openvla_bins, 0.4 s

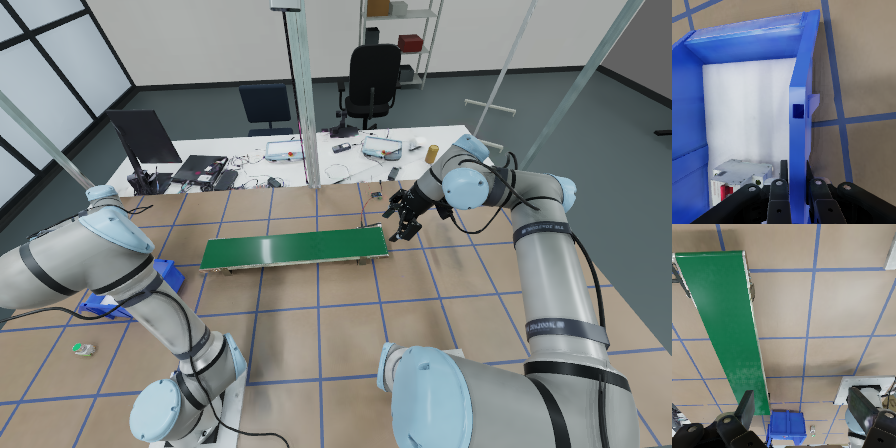R 156 14 761, -48 60 64, 8 76 -65, 88. L -781 155 1002, -3 84 54, 11 -54 83, 15. Camera 971, -2 -64 -77

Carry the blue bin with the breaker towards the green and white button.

128 128 128 128 128 128 254 127 128 128 128 128 128 127
